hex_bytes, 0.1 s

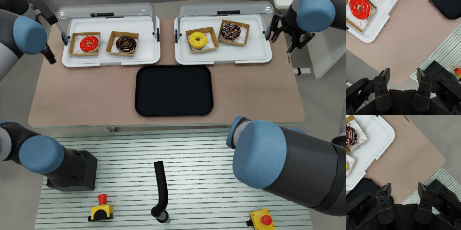R 361 660 566, -1 100 2, 71 2 -71, 52. L -443 673 541, -2 100 -3, 66 0 -75, 52. Camera 975, -2 91 42, 100 2 0

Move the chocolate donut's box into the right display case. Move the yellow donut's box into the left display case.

8008008008037F6921D5A8008008007FD8019BFD4C
